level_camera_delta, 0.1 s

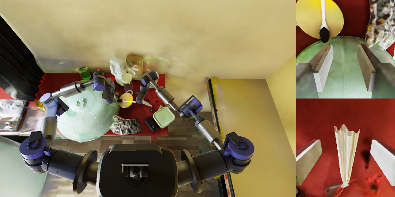R -35 1280 642, -7 100 3, 43 0 90, 61. L -232 1118 562, 14 99 -2, -4 -1 -100, 30. Camera 1332, 1 89 46, 100 -1 0

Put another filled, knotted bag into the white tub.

R502508501500501500499 L500500500
